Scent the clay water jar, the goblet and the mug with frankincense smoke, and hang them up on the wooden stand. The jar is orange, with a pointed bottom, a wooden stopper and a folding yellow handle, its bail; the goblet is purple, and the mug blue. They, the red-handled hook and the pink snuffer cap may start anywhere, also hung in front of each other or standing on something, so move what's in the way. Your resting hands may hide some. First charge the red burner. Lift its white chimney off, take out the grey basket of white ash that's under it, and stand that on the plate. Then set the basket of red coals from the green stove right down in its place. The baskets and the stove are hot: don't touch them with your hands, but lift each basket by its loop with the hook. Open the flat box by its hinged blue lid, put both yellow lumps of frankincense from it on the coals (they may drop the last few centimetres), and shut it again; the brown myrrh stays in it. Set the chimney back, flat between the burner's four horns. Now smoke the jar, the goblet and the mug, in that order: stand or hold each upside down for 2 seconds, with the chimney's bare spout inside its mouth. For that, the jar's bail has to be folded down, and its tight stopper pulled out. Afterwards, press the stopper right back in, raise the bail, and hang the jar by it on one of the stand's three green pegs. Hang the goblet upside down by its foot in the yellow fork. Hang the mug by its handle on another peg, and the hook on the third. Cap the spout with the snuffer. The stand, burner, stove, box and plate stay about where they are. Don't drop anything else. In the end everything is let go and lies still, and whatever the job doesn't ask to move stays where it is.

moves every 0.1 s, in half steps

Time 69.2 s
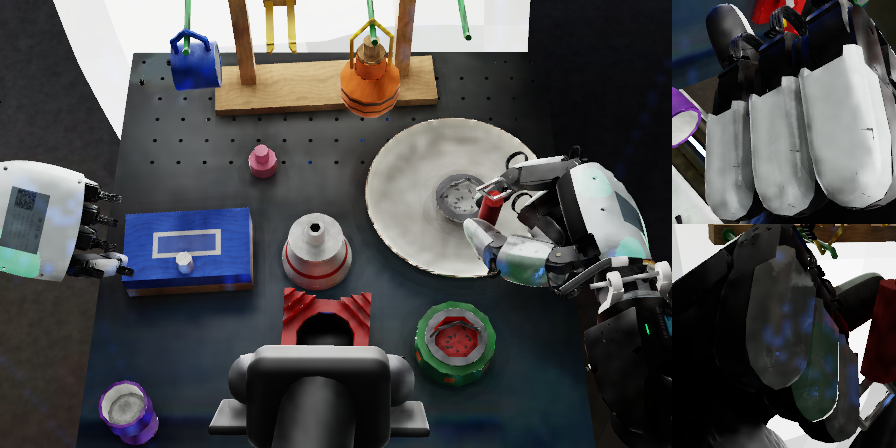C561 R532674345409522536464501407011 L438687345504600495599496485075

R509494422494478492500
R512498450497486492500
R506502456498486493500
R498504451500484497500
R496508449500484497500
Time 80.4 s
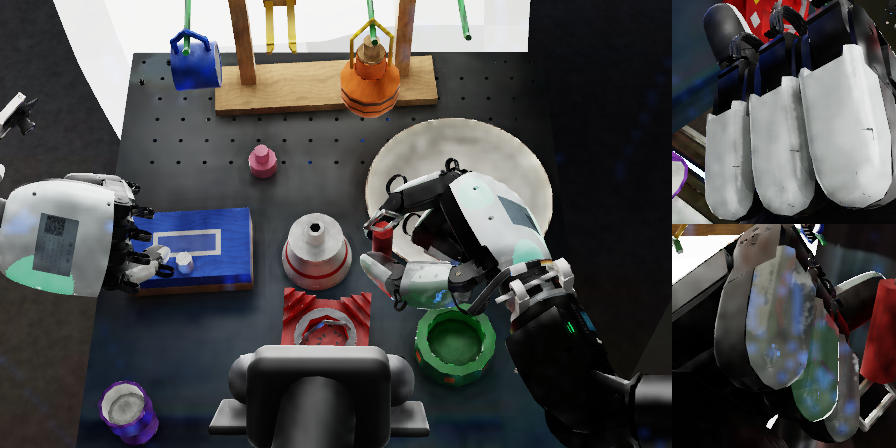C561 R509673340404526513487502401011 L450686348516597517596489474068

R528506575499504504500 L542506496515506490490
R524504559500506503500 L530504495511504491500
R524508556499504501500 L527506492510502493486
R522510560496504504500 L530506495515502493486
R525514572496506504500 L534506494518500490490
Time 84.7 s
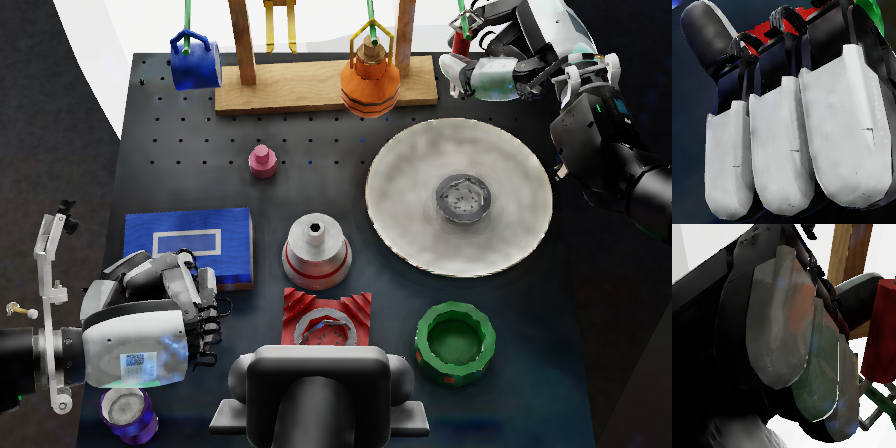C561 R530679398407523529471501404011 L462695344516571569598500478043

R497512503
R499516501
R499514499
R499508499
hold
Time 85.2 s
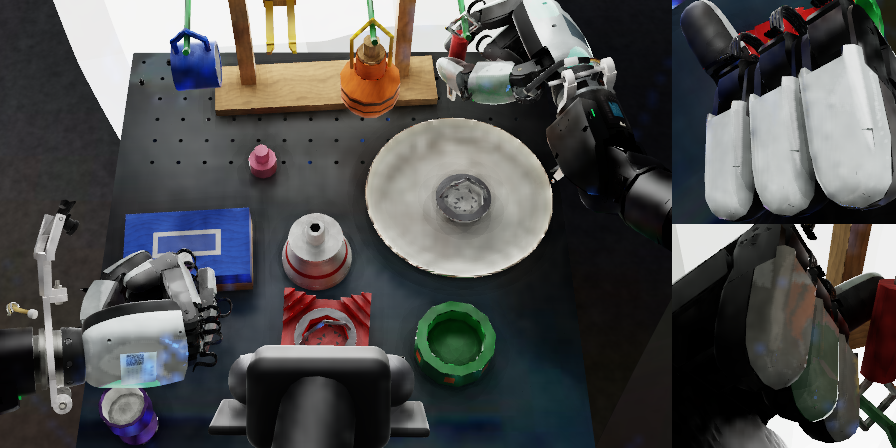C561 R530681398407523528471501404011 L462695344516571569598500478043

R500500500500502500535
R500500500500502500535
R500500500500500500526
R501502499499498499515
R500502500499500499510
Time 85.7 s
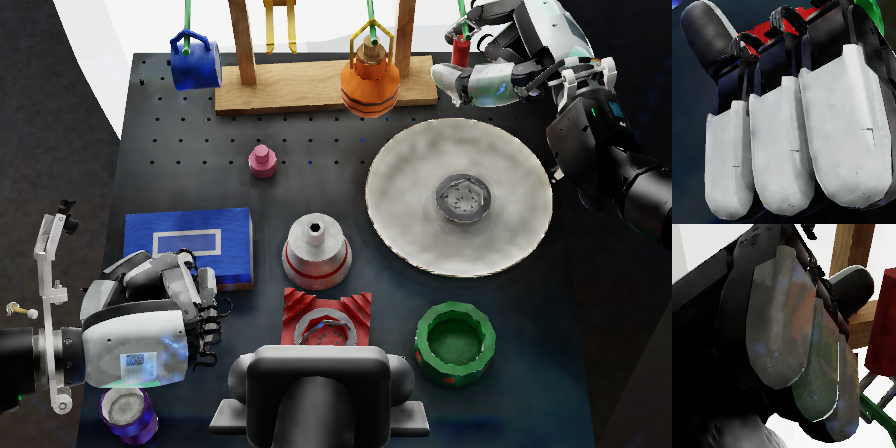C561 R530681399407523529471501404033 L462695344516571569598500478043

R499502499500500500508
R499500499500500500506
R499500499500500500505
R499500499500500500505
R501502499500500500505
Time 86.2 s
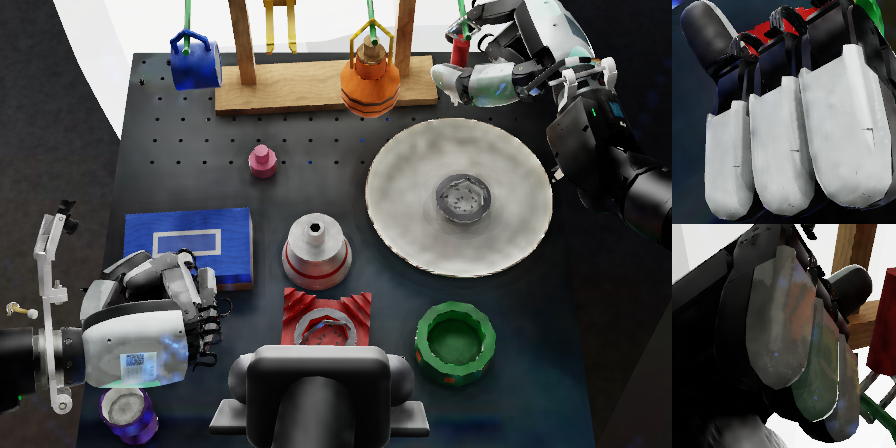C561 R530681399407523529470501405035 L462695344516571569598500478043

R501502499499500499505
R500502500499500499505
R500500500500500500505
R501502499500498500505
R499502499500498500505
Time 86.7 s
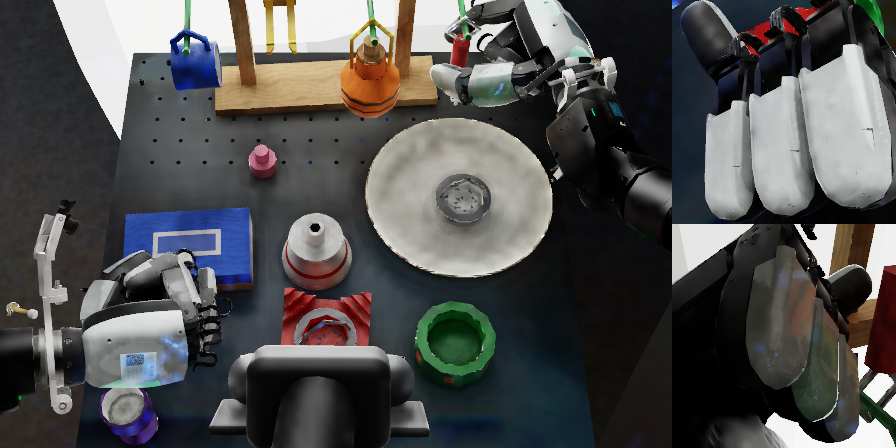C561 R530681399407523529471501404035 L462695344516571569598500478043

R499502499499500499505
R499502499499500499505
hold
hold
hold
R525496491 L502510510
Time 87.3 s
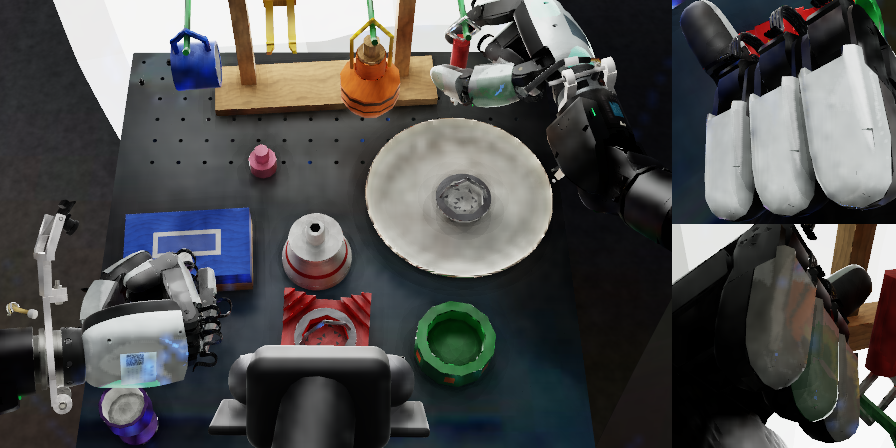C561 R530681398407523529471501404035 L462696344515571569598500478043

R551488485 L503520520
R570484482 L507526524
R580484483 L510526524
R556490491 L512526522
R531496497 L510526524
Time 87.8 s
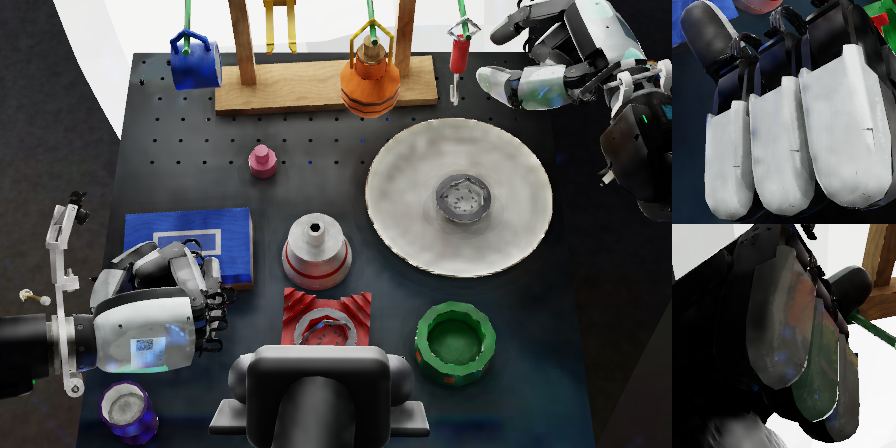C561 R542678396407523529470501405035 L462701350515571569598501479043

R510500498 L509516514500500500466
L507508504500500500466
L506506497499500499476
L503502497499500499493
L503502497
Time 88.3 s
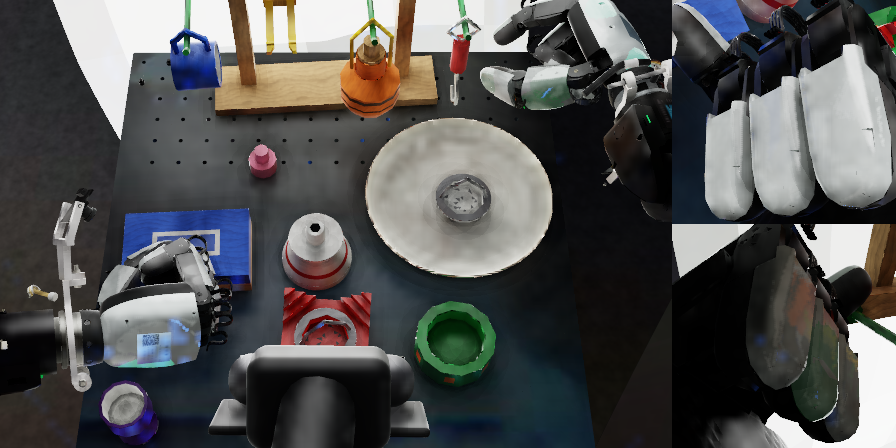C561 R542678395407523529470501405035 L463702351515570570598501479014

L503502497
L503502497
L503496500487500499490
L503490503476500499490
L500482508469502501490
L500476514467502499490
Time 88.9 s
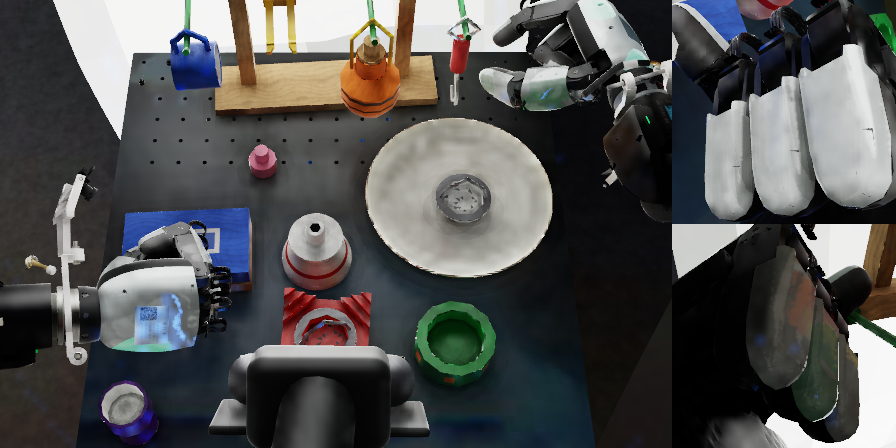C561 R542678395407523529470501404035 L463701352515583554598495481013

L500472517467502499490
L499472518467502499504
L499474521466504498500
L500476523466504498500
L502478524469504498500
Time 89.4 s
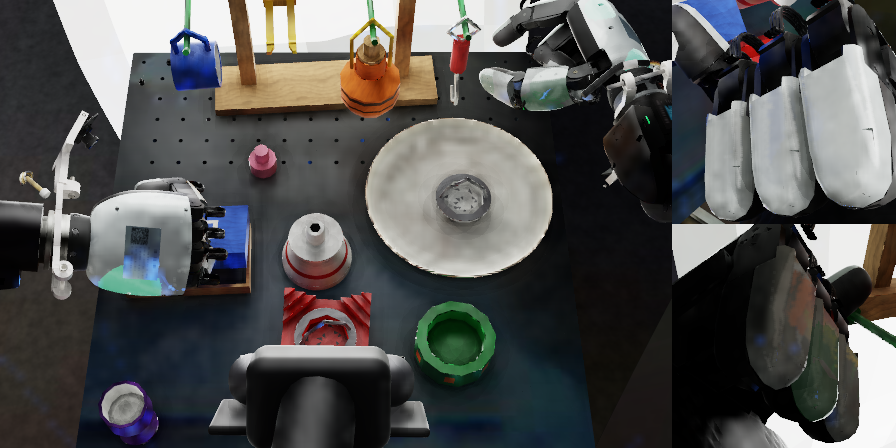C561 R542678395407523529470501404035 L462697355516596523598487484013

L502482524472502498500
L503486520483502497500
L503488517486502497500
L502490518482502499500
L502488521477502498500
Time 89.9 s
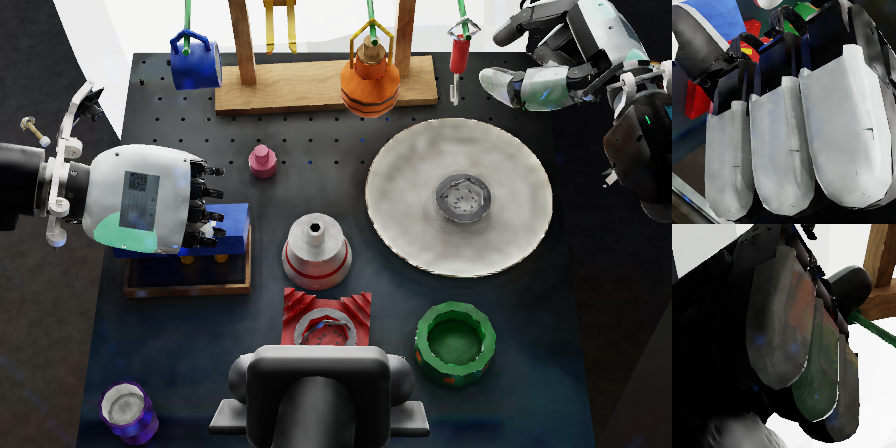C561 R542678395407523529470501404035 L462695358517599502598483486013

L503490523477502498500
L503492523480502497500
L504494515490502499500
L504496510
L503496506
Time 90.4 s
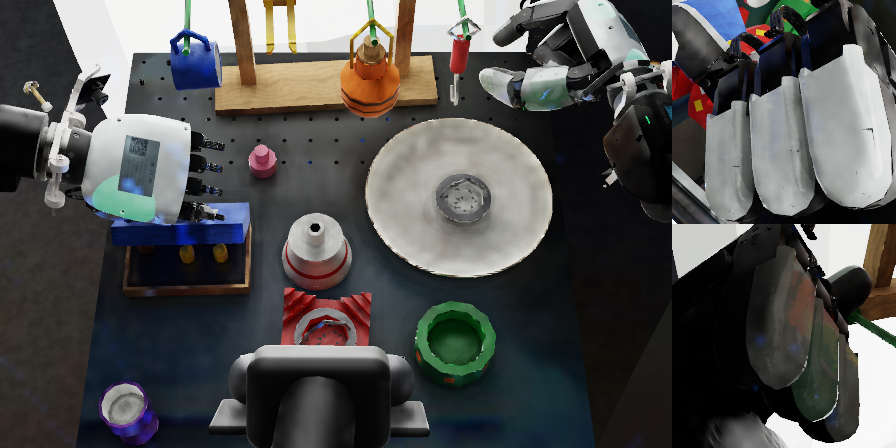C561 R542678395407523529470501404035 L462694360517598489597481488013

L500496506
L501496504
L501496504
L500496506
L500496506
L500496506
L500496506
L500496506
L501496504
L501496504
L501496504
L501496504
L501498504
L500496503
L500496503
L500496503
L503498503
L503498503
L500496503
L500496503
L500496503
L500498503
L503498503501498499531
L503496503501498499531
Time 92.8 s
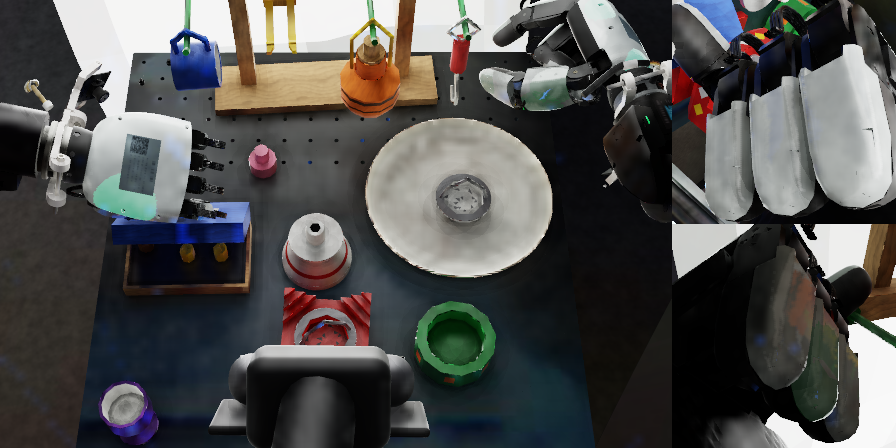C561 R542678395407523529470501404036 L462694362518598491597481488020

L500498500499498499523
L500500494497502500514
L500502494497502500509
L499502496499500499507
L499502496500500500505
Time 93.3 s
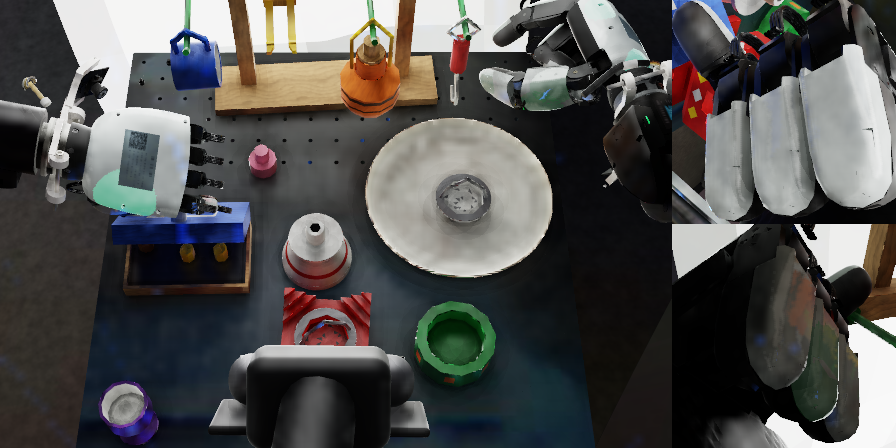C561 R542678395407523529470501404036 L463693362519598491597480488033

L498504493499500501505
L498504493497502500505
L496476496497502500505
L490450499
L489440497507502498500
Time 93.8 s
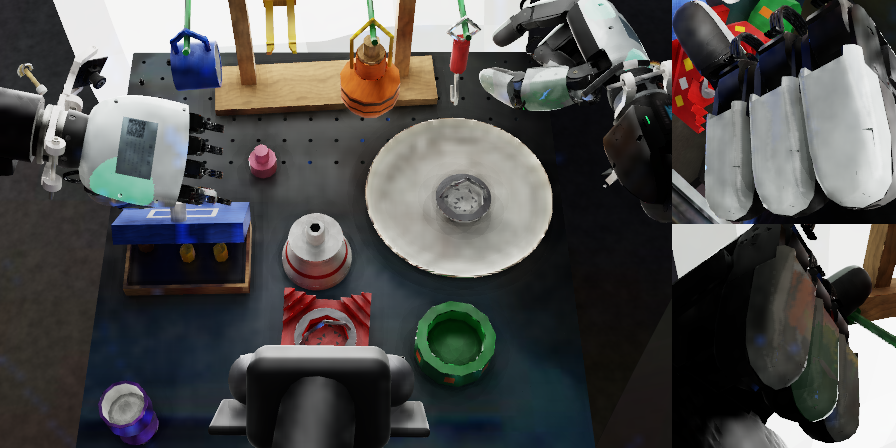C561 R542678395407523529470501404036 L463688362519598491597480488034

L481446490514502500500
L485474469524502501491
L492492456534502499491
L495508439533502501484
L495514436531502505487
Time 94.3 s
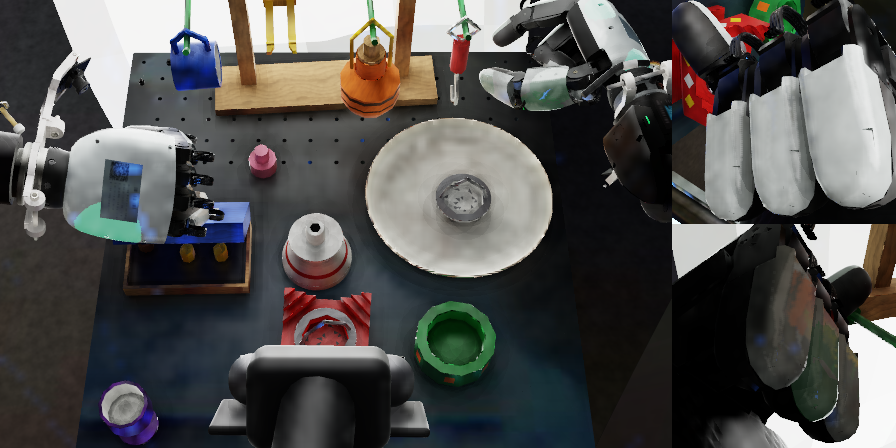C561 R542678395407523529470501404036 L463683356520596518596484478025

L496518443531500508483
L501522448531500508489
L501526453530500509492
L502528458528500511500
L501532467529500514500
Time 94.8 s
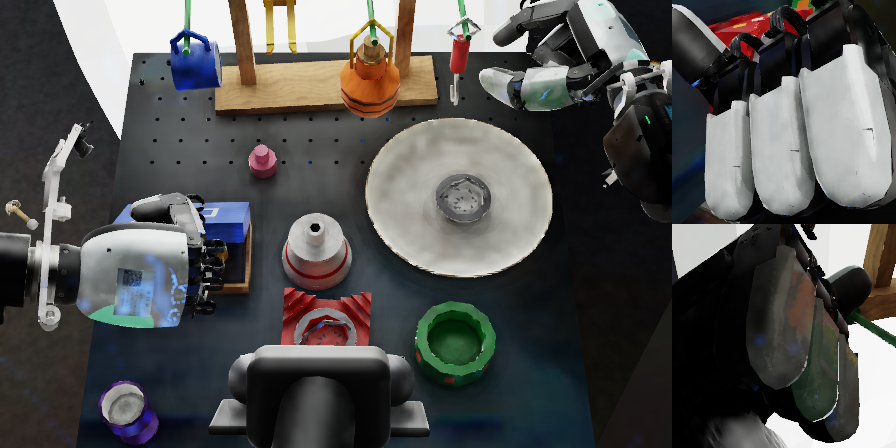C561 R542678395407523529470501404036 L464687348515586549596499473007

L501534473529500514500
L501538479527500515500
L500540480526500514500
L497542483524502515500
L500546483521502515500
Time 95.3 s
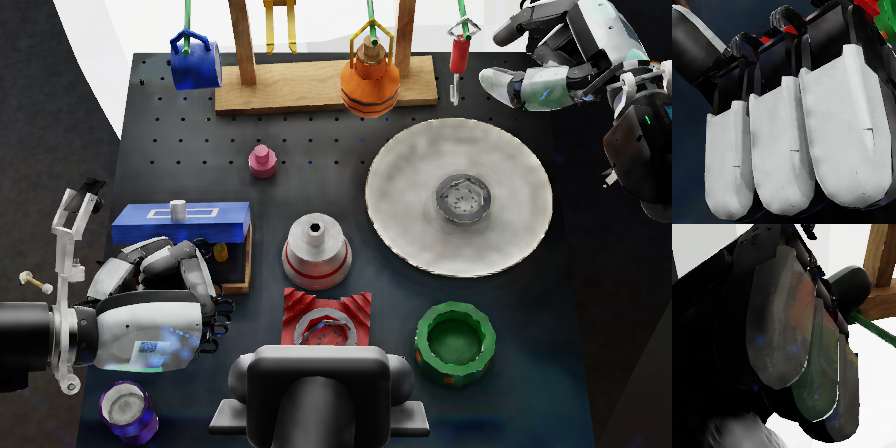C561 R542678395407523529470501404036 L463693347505567574594521474007

L501544493516502512500
L504546499507500507500
L504540510
L502538518
L503530525
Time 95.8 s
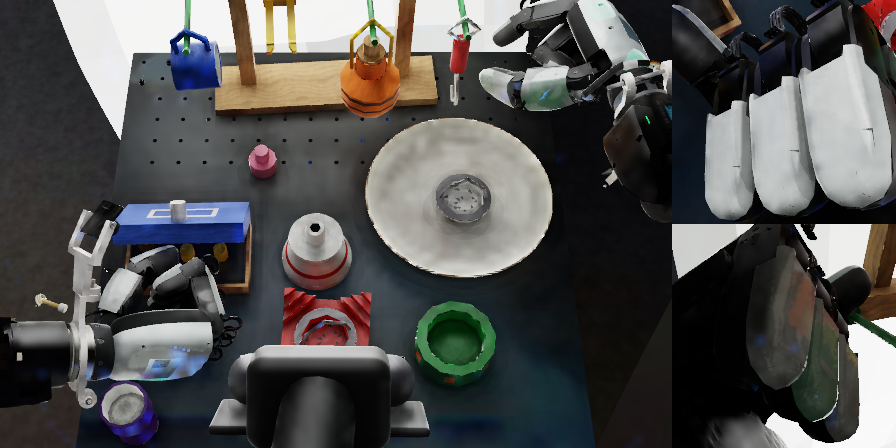C561 R542678395407523529470501404036 L462702350502562578593527476007

L505524527
L506496534
L503472540
L501458554
L495460562
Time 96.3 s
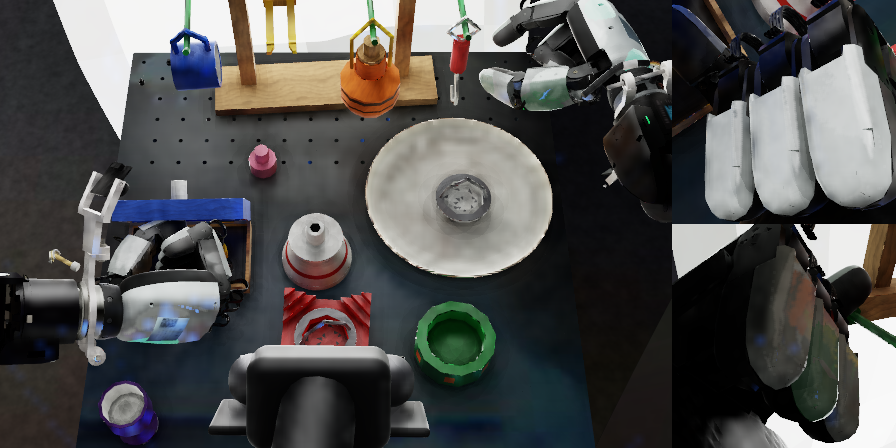C561 R542678395407523529470501404036 L464700359503565576593525475007

L493476565
L497492561
L499500538
L503502517
L504500501
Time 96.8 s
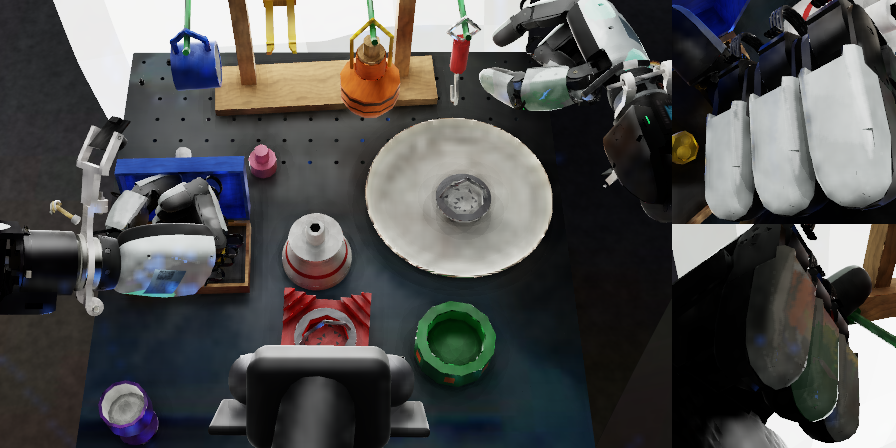C561 R542678395407523529470501404036 L462698369502563578593527475007

L504488482
L501476465
L502470452
L496472452
L492484470
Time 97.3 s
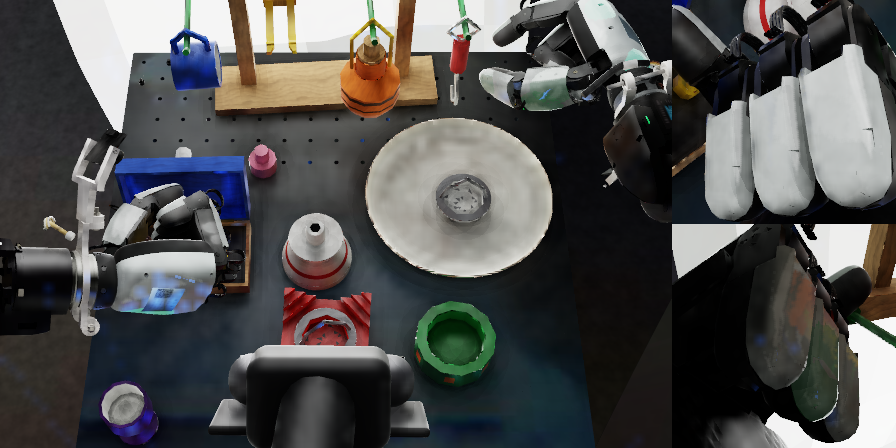C561 R542678395407523529470501404036 L464693362504562578593526474007

L493494485
L494500494
L497502494
L500504494
L500504494
L500504494
L500504494
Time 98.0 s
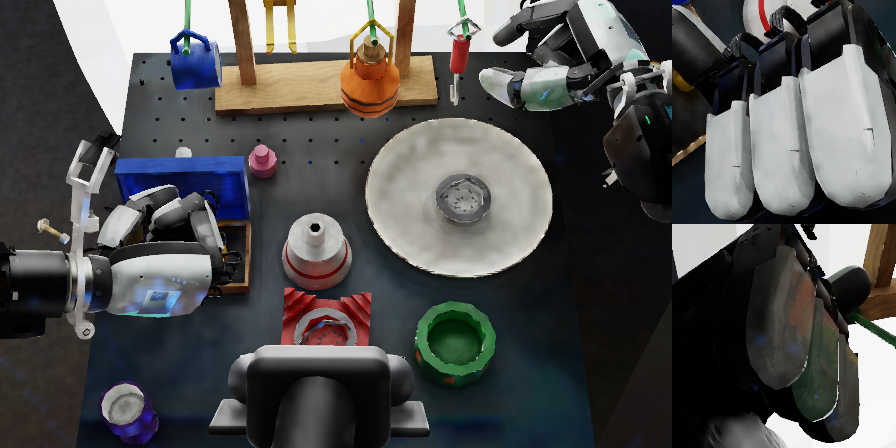C561 R542678395407523529470501404036 L463692361503562578593527475007

L500502494
L501502496
hold
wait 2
L507496498492492500500
L513492498486482500500
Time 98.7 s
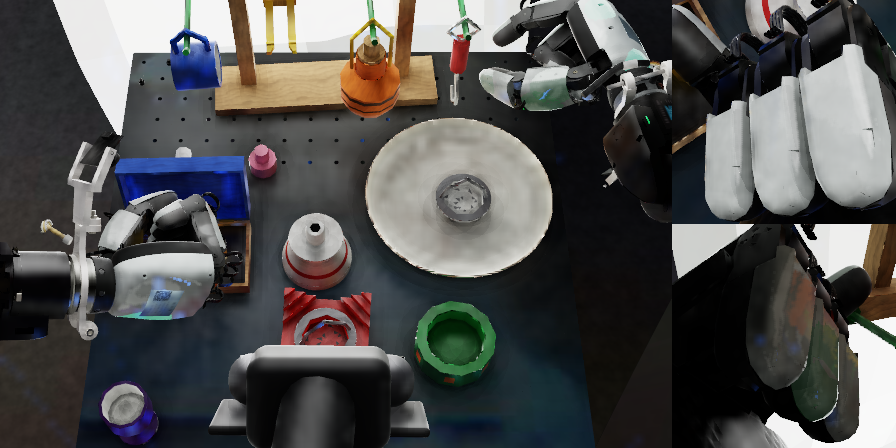C561 R542678395407523529470501404036 L463693360499567574594525478007

L520482503487474499500
L520480503486468497500
L516480501486466497506
L514482500487468496506
L511486500489466495509
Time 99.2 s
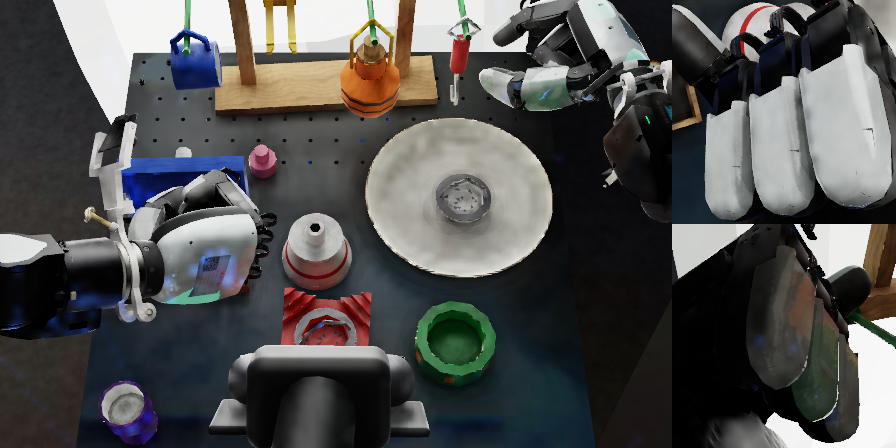C561 R542678395407523529470501404036 L467690360482577561598521502007

L510490498489466495508
L510494496489466495511
L513496496491466494510
L514500494490466493513
L515504493489466489511
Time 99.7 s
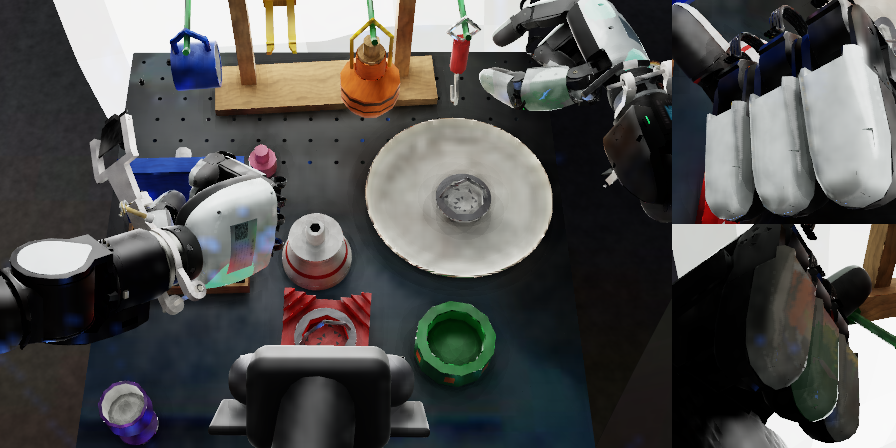C561 R542678395407523529470501404036 L466690359470585544593517531015

L515506493491464489510
L516502498497468492508
L520502497497468492507
L520504494494466489506
L521506493494466486505
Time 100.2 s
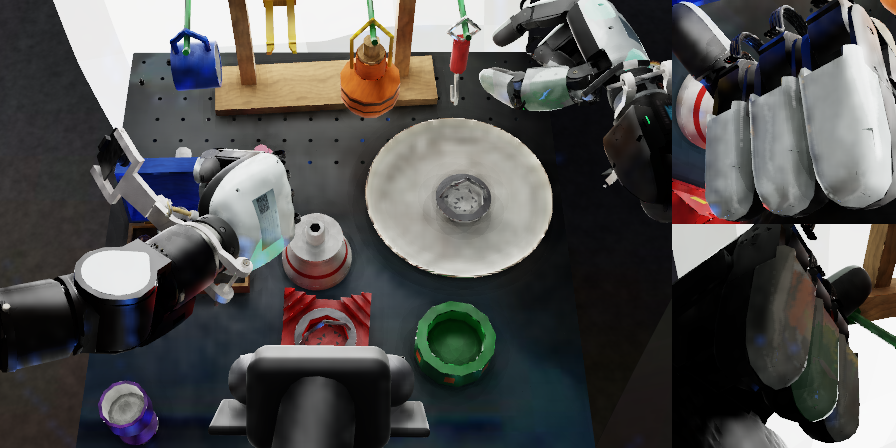C561 R542678395407523529470501404036 L468692358467590528580511558020

L522508491496468485505
L522508491497468486505
L525508491498468484505
L525510491500470486500
L523508494500474489500
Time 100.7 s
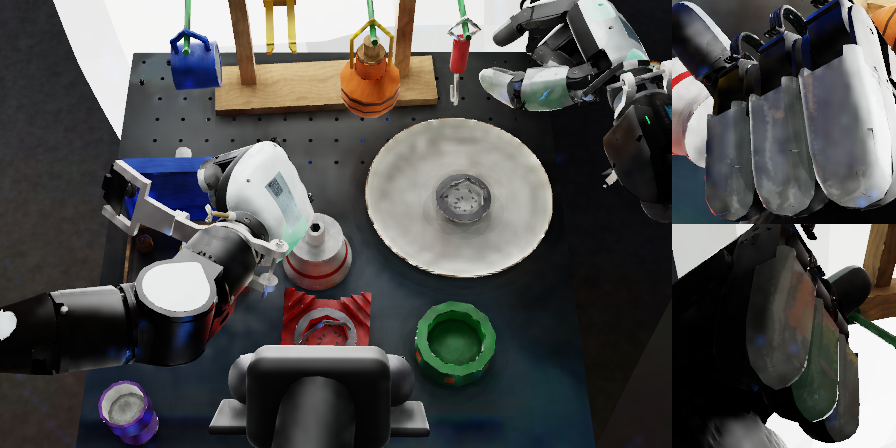C561 R542678395407523529470501404036 L472694355473595516561504579020

L518508495500480492500
L514510497501486493500
L511512500501488493500
L507514498500488494500
L504512501500492497500
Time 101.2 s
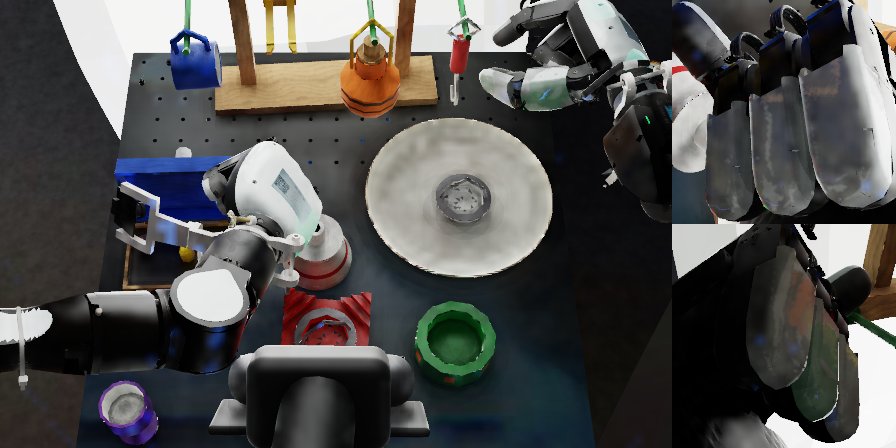C561 R542678395407523529470501404036 L474697355478597513551500586021

L504506501
hold
hold
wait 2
L494522503
L489546506
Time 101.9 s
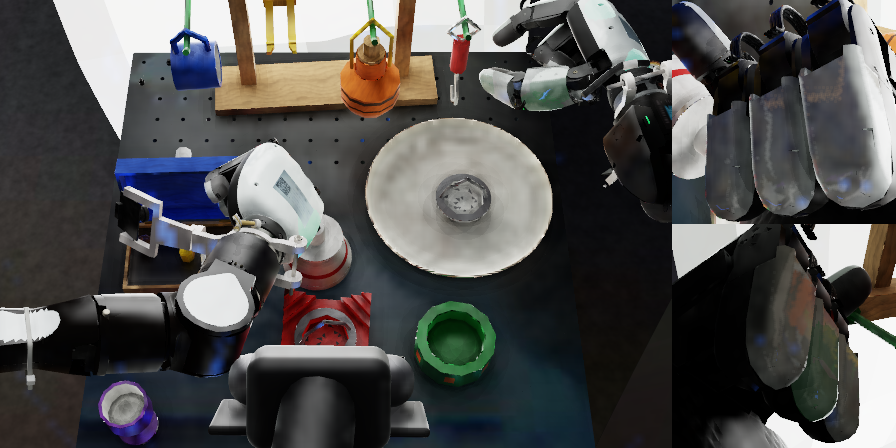C561 R542678395407523529470501404036 L474700355478597513550499587021

L486552506
L489542506
L494532506
L494532506
L497520503
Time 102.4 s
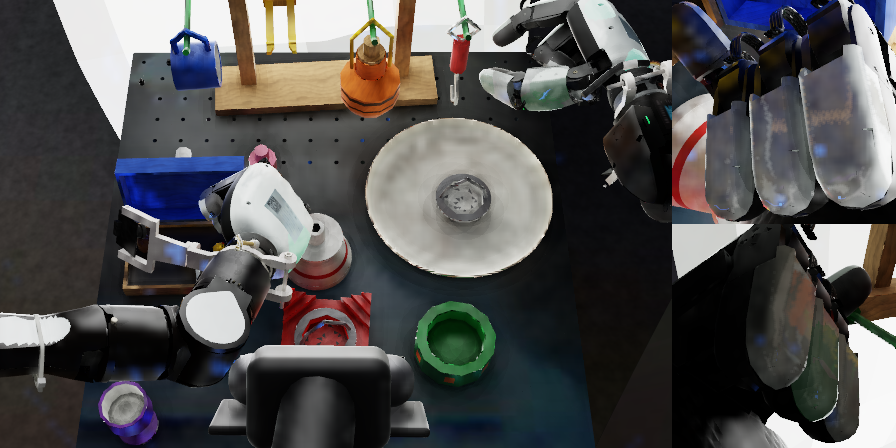C561 R542678395407523529470501404036 L471709356478597513550500587021

L499508501
L503500500500500500477
L501500501500500500477
L501500501500500500486
L500500500500500500490
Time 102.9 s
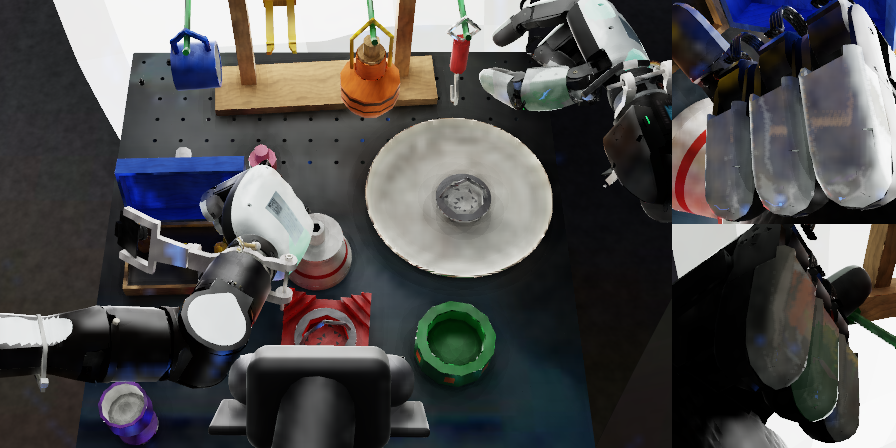C561 R542678395407523529470501404036 L471709356478597513550500586014

L500500500500500500490
L500500500500500500490
L500484500
L500470500
L503460500
L499458501
L497472500
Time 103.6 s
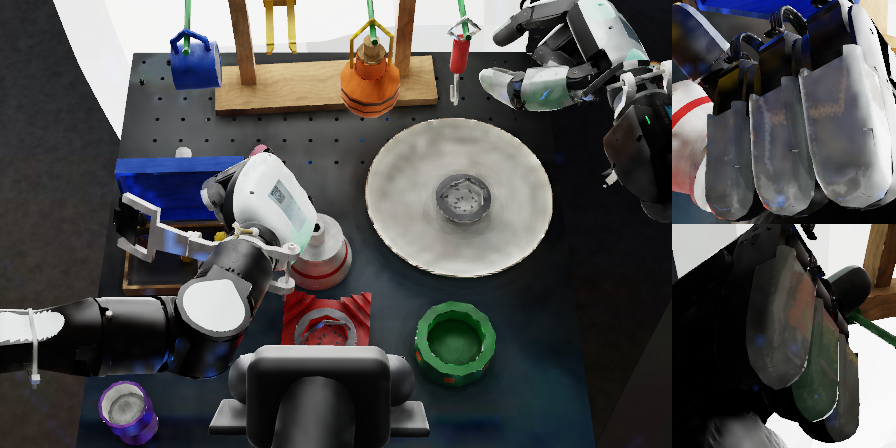C561 R542678395407523529470501404036 L472703356477596513551500586014

L497488500
hold
hold
hold
L503476494499510499490
L508456489499520499490
